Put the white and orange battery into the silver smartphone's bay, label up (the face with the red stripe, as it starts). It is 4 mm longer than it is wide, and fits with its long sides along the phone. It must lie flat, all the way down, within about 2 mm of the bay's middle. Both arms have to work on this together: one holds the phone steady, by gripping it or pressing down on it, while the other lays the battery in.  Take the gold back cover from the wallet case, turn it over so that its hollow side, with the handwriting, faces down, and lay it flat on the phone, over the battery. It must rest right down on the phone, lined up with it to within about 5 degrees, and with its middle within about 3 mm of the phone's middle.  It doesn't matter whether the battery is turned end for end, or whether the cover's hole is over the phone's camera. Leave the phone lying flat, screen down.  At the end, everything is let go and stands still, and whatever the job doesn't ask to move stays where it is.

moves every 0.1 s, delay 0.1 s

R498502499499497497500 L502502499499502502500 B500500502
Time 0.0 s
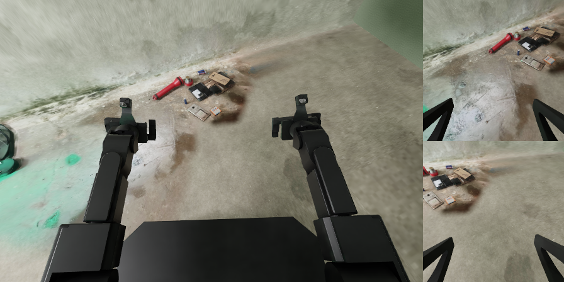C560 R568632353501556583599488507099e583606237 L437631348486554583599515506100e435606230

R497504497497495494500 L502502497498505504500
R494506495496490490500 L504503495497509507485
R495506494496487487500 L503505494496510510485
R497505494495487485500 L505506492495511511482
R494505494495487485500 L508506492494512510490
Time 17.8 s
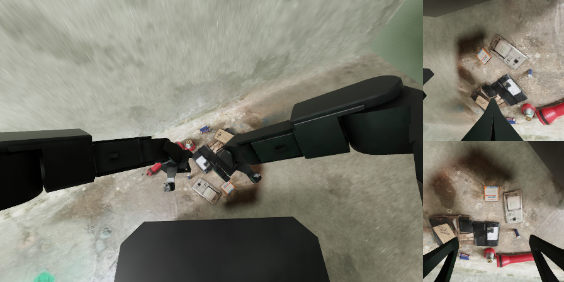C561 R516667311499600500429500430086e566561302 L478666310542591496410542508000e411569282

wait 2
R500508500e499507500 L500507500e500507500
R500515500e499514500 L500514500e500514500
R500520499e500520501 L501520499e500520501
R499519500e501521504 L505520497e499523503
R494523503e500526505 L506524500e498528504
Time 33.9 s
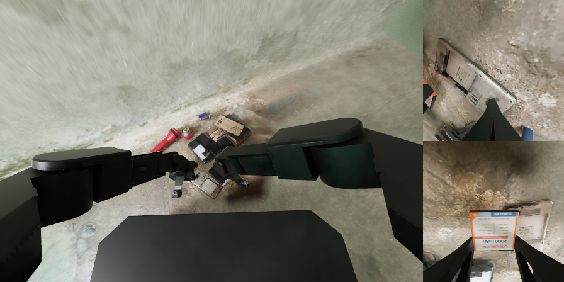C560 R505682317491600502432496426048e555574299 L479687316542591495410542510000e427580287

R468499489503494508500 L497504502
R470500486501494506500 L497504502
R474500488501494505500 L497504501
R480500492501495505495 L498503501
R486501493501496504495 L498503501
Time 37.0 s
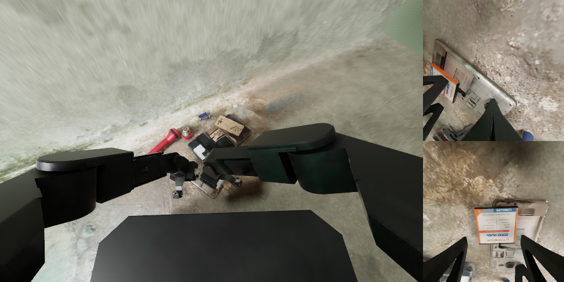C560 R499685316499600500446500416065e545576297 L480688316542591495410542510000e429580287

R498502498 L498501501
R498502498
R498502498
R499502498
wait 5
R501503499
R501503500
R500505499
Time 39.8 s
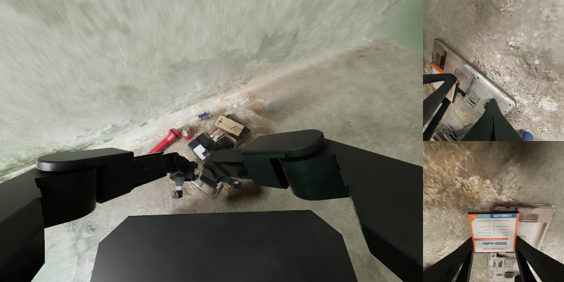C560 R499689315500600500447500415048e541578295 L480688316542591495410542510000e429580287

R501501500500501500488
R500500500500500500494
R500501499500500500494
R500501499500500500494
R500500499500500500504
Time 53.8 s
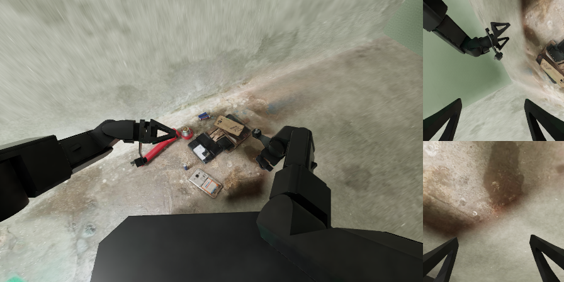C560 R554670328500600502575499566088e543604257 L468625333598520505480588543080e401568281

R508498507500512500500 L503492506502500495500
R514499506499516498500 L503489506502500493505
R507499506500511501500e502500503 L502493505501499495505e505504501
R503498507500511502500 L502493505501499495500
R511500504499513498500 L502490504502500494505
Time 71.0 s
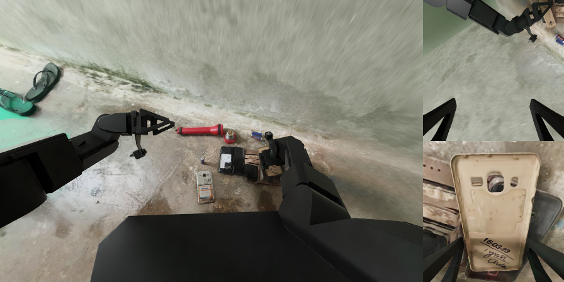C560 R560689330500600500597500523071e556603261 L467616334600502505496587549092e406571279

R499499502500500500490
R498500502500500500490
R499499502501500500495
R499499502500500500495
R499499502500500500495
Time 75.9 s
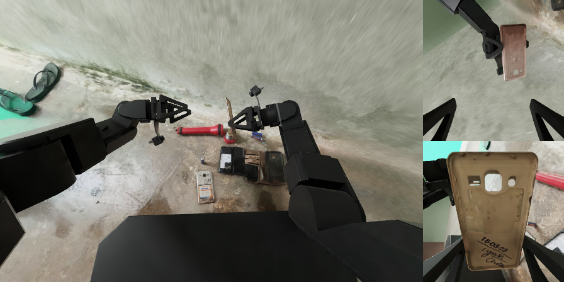C560 R509627341405531499527585545068e562601265 L481613343600499504499587550092e417570288

R470488487502496510500 L498498498
R473483491502498514500 L498499498
R470483491502499513500e494502498 L498499498
R480491494500500508500e504501499 L496499499
R486499489500497504500 L494500499
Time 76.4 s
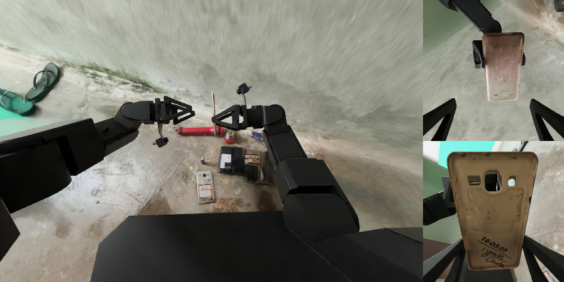C560 R495620336401514496510587549068e560601265 L484612341600499504499587550092e416569288

R494496495501500506500 L494500500
R492495495500500506500e508499502 L494500500
R490495495499500506500e511498503 L494500500
R493504491500497500500 L494500500
R498501496500499502500 L493501501
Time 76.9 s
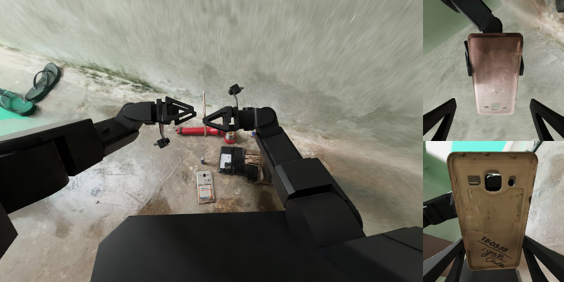C560 R491616335400506496503586550068e561601266 L485612341600499504499587550092e415569288

R497499497500500504500 L493501501
R495498497499500504500e512497505 L493500502
R493499497499500504500e514496507 L494501501
R498506493500497498500 L493500501
R503501501 L493501501
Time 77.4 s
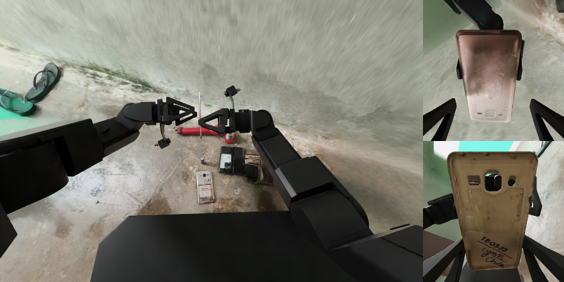C560 R488615333400501495498586551068e564600267 L485612340600499504499587550092e415569288

R503500502 L492501501
R503500502 L492501502
R503499502 L491501502
R503499502 L491501502
R503499502 L491501502
R503500502 L492501502
R503500502 L492501502
R503500502 L492501502
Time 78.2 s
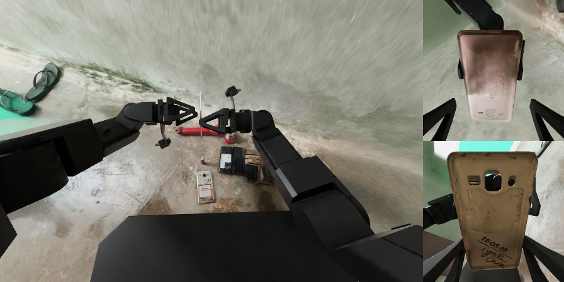C560 R488615333400501495498586551068e564600267 L485612340600499504499587550092e415569288

R502500501 L492501502
R502500502 L492501502
L492501502
L493501502
L496501500
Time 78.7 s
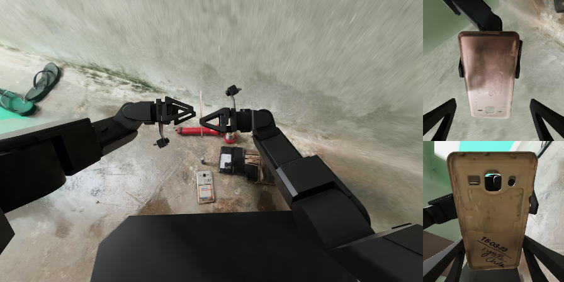C560 R488615333400500495498586551068e564600267 L484612341600500504498587550092e414568288

hold
hold
hold
hold
hold
hold
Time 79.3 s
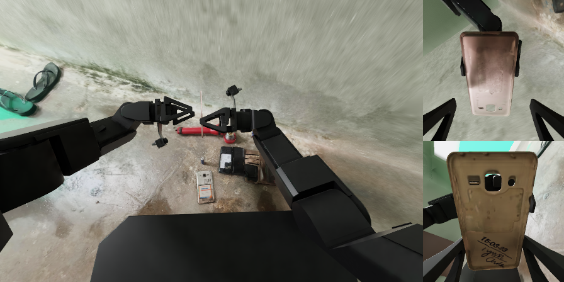C560 R489615333400501495498586551068e564600267 L483612341600501504497587550092e414568288

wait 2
L502500500
L504500500
L508499499500500501500
L511499499499500502500
L511496499
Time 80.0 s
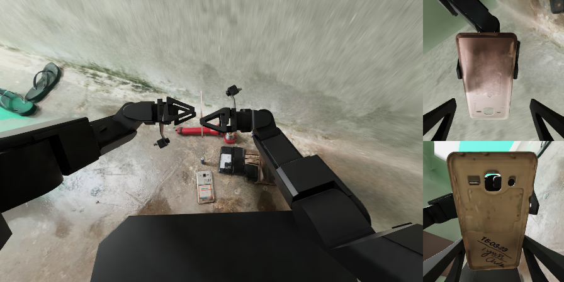C560 R489615333400500495498586551068e564600267 L486612341600503505495587549092e414568288

L509497499
L507499499500500501500
L508500498
L507497498
L506499500
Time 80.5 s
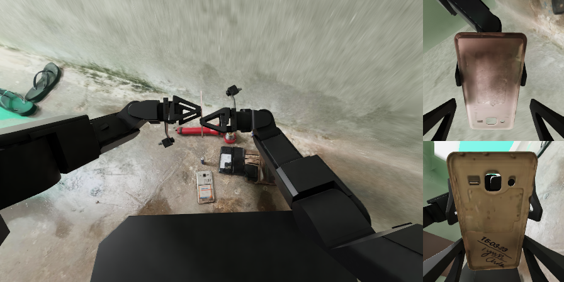C560 R489615333400500495498586551068e564600267 L489611341600504505494587549092e413567288

L506500500
L505501500
L505500500
L504500500
L504500500
L504500500
L504500500
L504500500
L504500500
L505500500
L503500500
L503500500
L503500500
L503500500
L503500500
L503501500
L503500500
L503500499
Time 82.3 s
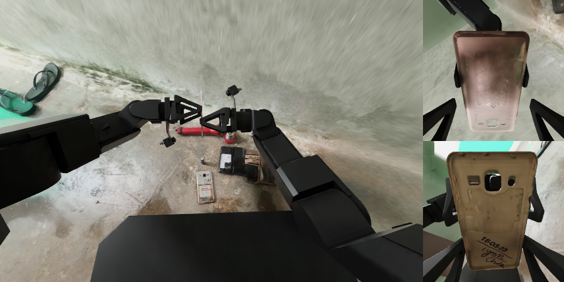C560 R489615333400500495498586551068e564600267 L490611341600504505494587549092e414566289

L502500499
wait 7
L503501500
L505500499
L504501499
hold
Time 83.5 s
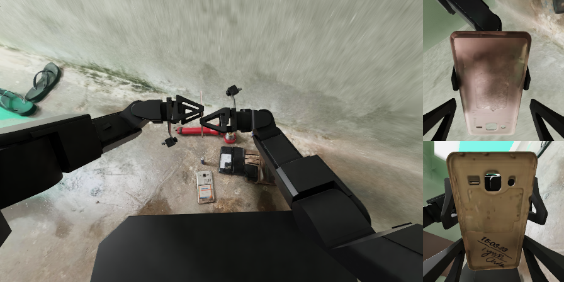C560 R489615333400500495498586551068e564600267 L491611341600504505494587549092e414567289

hold
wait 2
L500500501500500500495
L500500500500500500495
L500500500500500500490
L499500500500500500490
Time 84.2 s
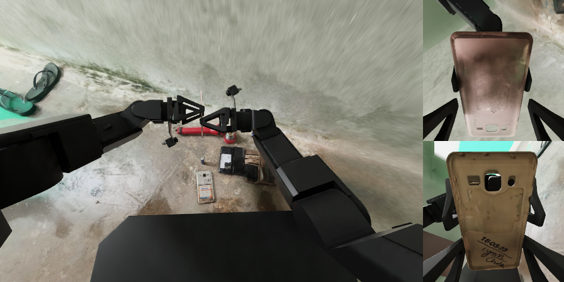C560 R489615333400500495498586551068e564600267 L491611341600504505494587549084e414567289

L499500500500500500490
L499500500500500500490
L499500500500500500490
L499500500500501500490
L499501500500500500490
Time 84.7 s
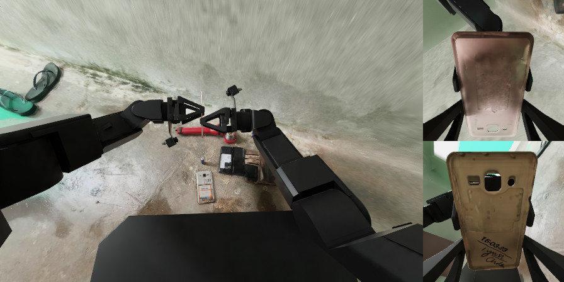C560 R489615333400500495498586551068e564600267 L492611341600504504494587549068e414567289

L499501501500499500495
L499501501500500500495
L499501500500500500495
L499501501500499500505
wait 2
R499500500500500500528
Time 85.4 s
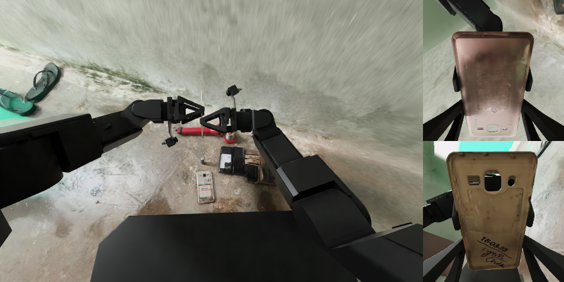C560 R489615333400500495498586551068e564600267 L492611341600504504494587549068e414566289

R500500499500500500528
R500500499500500501518
hold
hold
hold
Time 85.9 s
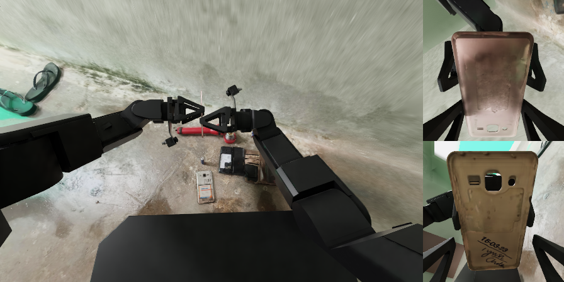C560 R489615333400500495498586551094e565600267 L492611341600504504494587549068e414566289

hold
R502501500 L497500500
R506501499 L493501500
R512502500 L487501500
R518503500e520496502 L480502502
R522501501e525495502 L477512499498497506500
R523503497500498496500 L479521495496495512500
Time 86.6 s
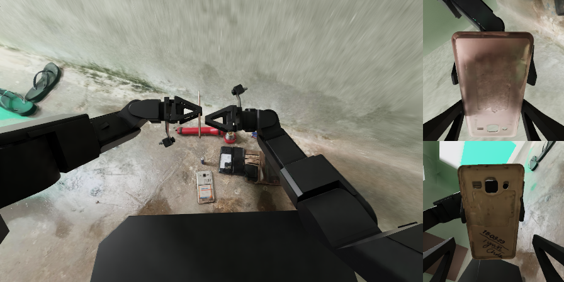C560 R495615334400499496497587550094e569599267 L488612340600507505492587549068e411565288

R522493500 L482525487495495515500
R522487499 L487526483495496516500
R526487499e529493498 L491524482495497516500
R528489498e532491498 L493522483495497516500
R527495495501498497500 L492522483496497515500
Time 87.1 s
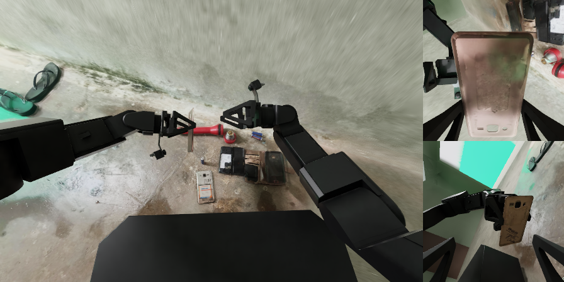C560 R508611335400499496498587549094e580596267 L481628334592538513460584536068e402561284

R524489497 L491523482496496515500
R511492497 L490526483495496516500
R504497498e515492503 L491525482495497516500
R499500498e513492505 L491524484495496516500
R500504496500498497500 L491524483495496516500
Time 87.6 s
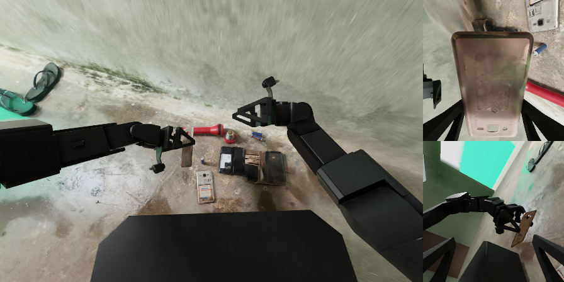C560 R513608335400498497497587549094e587593267 L478641328576563515436572525068e399558283

L490525484495496517500
L491526484495496516500
Re506495505 L495525484495497515500e508507503
Re508494506 L498526483495497516500
R501500499501498498500 L504526481494497515500
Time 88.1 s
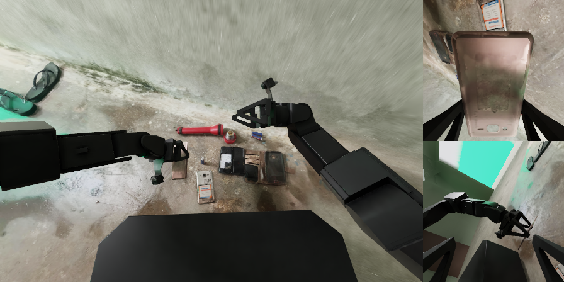C560 R513609334400500496498587549094e590592269 L469655322547587515412546509068e401559284

L504529476493497514500
L501531477493497515500
L498532478493496516500
L499530481494496514500
L498526485495497512500
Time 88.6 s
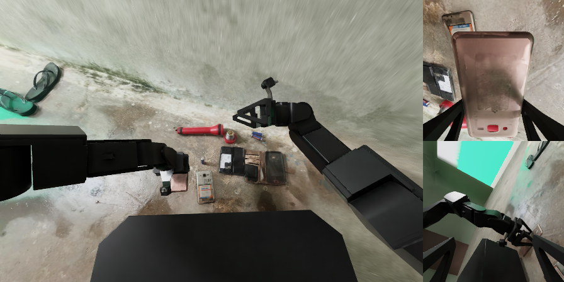C560 R514608334400500496498587549094e591590270 L468668313520598508402521499068e410564288

L495523487495497511500
Re505496503 L497515492497498506500
Re506496503 L499513493498498504500
R501502499 L496514491497497506500
L499514490497498506500
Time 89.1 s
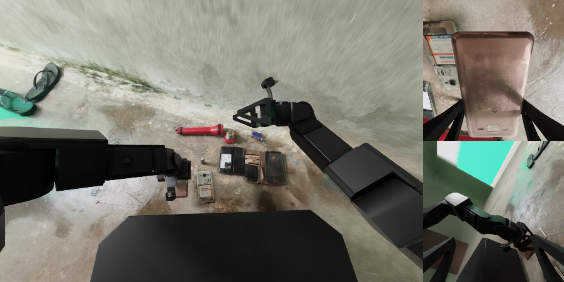C560 R514608334400500495498587550094e592589271 L465674310507600505400507493068e417569289

L502512491497499504500
L500511492497499504500
L497512492498498505500
L498513491498498505500
L501511491497499503500
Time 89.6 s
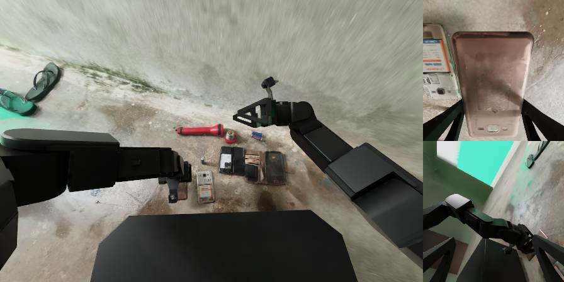C560 R514608334400500495498587550094e592589271 L465678308499600502400500491068e421571290

L501507494
L500504496
L499504496
L500504496
L500504496
L500504496
L499504496
L500504496
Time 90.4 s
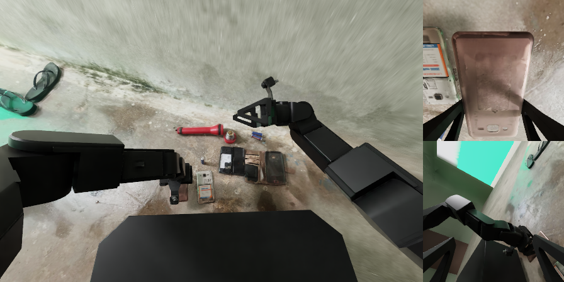C560 R514608334400500495498587550094e592589271 L465679308498600502400499491068e423572290

L500503497
L501503497
L501503497
L501503497
L501503497
L501503497
L501503497
L501502497
L500502498
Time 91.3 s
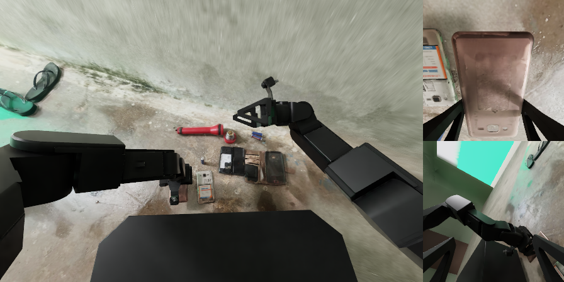C560 R514608334400500495498587550094e592589271 L465679307498600501400498491068e424572290

hold
hold
L506503499
L513504500
L525506500
L532508502500499499500
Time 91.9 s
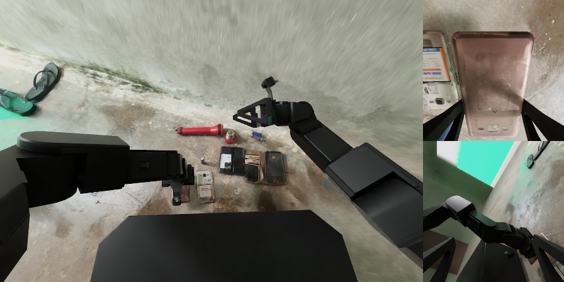C560 R514608334400500495498587550094e592589271 L469680307498600501400498491068e428574290

L533509503
L529508503
L518504505
L514503506
L512504505500497500500
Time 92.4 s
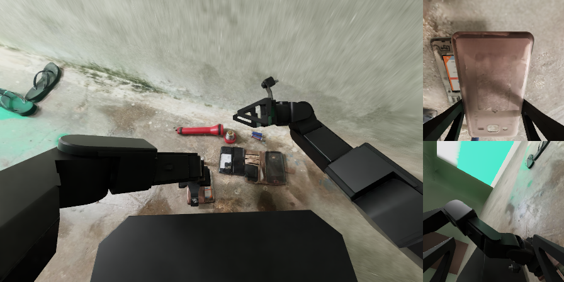C560 R514608334400500495498587550094e592589271 L481684308498600500400498492068e440578291

L514504504
L515503502
L509502503
L506502504
L506504503
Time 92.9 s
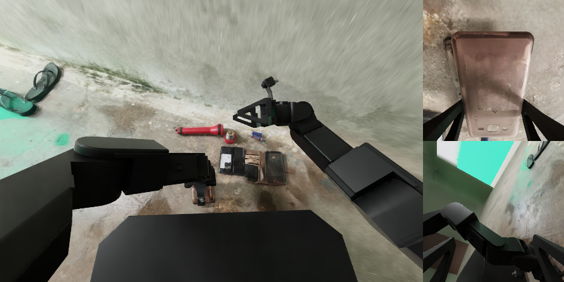C560 R514608334400500495498587550094e592589271 L486686308497600500401497490068e445579290

L506502503
L507503502
L506504503
L504503503
L503501502
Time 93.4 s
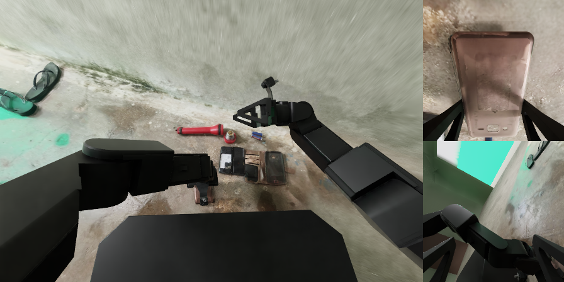C560 R514608334400500495498587550094e592589271 L488688308498600500401498490068e448580290

L501500503
L501499503
L502499502
L502499502
L502499502
L502499502
L502499502
L502499503
L501500502
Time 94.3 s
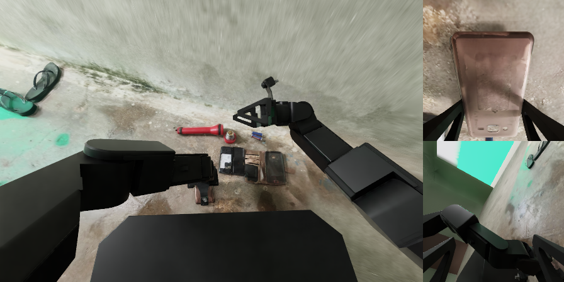C560 R514608334400500495498587550094e592589271 L488688309498600500401498489068e448580290

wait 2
L502501501
L502501501
L503502501
L504503502
L504504502
L504505502499500500500
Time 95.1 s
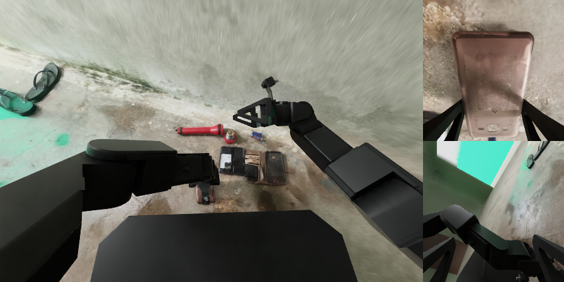C560 R514608334400500495498587550094e592589271 L490688310499600500401499489068e449580290

L501504500
L498502501
L497502500
L497502500
L497502500
L497502500
L497502500
L498501500
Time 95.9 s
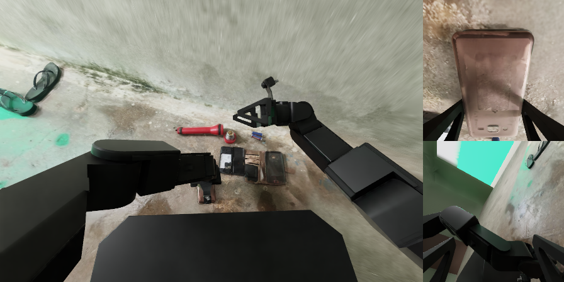C560 R514608334400500495498587550094e592589271 L491689310499600499401499489068e451581290

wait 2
L499502499
L498503499
L497503498
L497504498
L498503499
L497502499
L498501500
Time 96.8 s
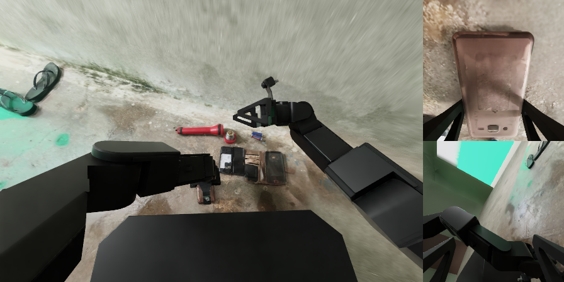C560 R514608334400500495498587550094e592589271 L490690309499600499401499489068e451581289

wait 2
L499502500
L499503500
L498504500
L500504499
L501503498
L501502498
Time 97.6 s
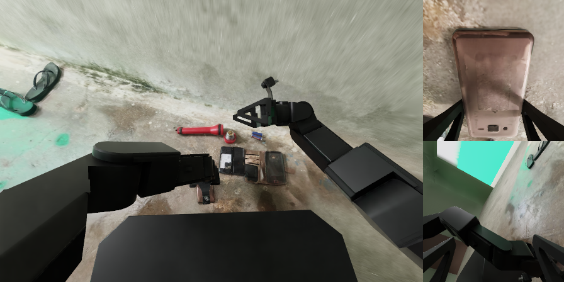C560 R514608334400500495498587550095e592589271 L490690310499600499401499488068e452581289

L501502498
L501502498
L501502498
L501502499
L501502498
L501502498
L501501498
L501501498
L501500498
L502499498
L502500497
L502500497
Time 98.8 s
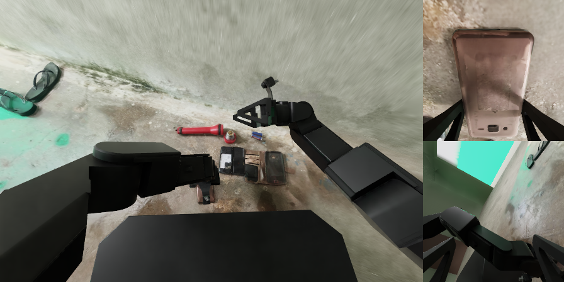C560 R514608334400500495498587550095e592589271 L490690310499600499401499488068e452581289

L502500497
L502500497
L503500497
L502501497
L502501498
L502500498
L502500498
L502500498
L502501498
L502501498
L502500498
L503500497
L502501498
L502500498
L502501498
L502500498
L502500498
L502501497
L502501498
L502500498
L502500498
L502501498
L502501498
L502500498
L502500497
L503501498
L504500497
L504500497
L504500498
L504500498
L504501498
L503501498
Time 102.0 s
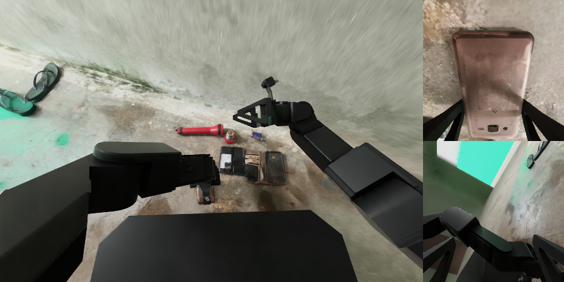C560 R514608334400500495498587550095e592589271 L490690310498600499401498488068e452581289

L502500498
L502500498
L502500499
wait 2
L502500499
L502500499
hold
L501501499500500499533
L501500499500500499533
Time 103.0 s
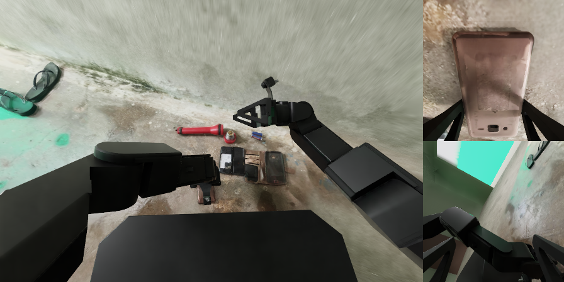C560 R514608334400500495498587550095e592589271 L490690309499600499401498489078e452581289

L500500499500500500522
L499501499500500500505
hold
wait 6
L499498500
L500496500
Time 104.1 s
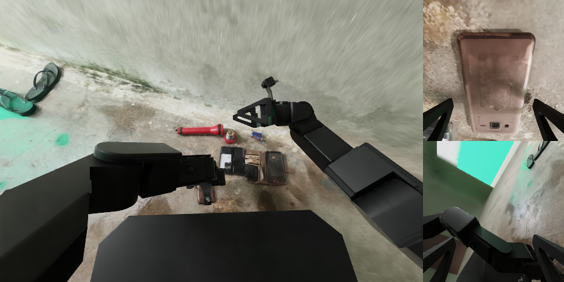C560 R514608334400500495498587550095e592589271 L491690309499600499401499489100e451581289

L500487501
L496481503
L496467508
L498457511
L504452511501500497500
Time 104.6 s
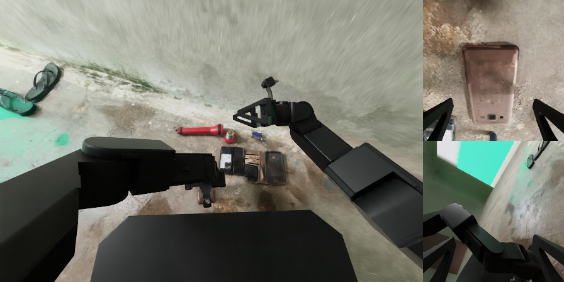C560 R514608334400500495498587550095e592589271 L490680307496600498401496489100e446578291

L506453508501500497500
L505470506501500497500
L503487506501500497500
L499497505
L497498506
